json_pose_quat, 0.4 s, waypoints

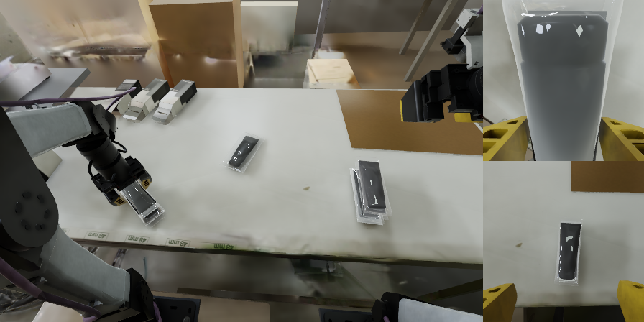R 277 -275 309, 49 1 -87, 0 -100 -1, 72. L 258 330 67, -1 -1 -100, 76 -65 0, 50. Camera -22 3 551, 63 8 -77, 7 -100 -5
{"right": {"position": [0.277, -0.275, 0.309], "rotation": [0.005, -0.967, 0.001, -0.254], "gripper": 0.072}, "left": {"position": [0.258, 0.330, 0.067], "rotation": [0.003, 0.909, 0.416, -0.006], "gripper": 0.050}}

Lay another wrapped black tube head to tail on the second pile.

{"right": {"position": [0.277, -0.274, 0.310]}, "left": {"position": [0.260, 0.330, 0.068], "rotation": [0.003, 0.909, 0.417, -0.003], "gripper": 0.044}}
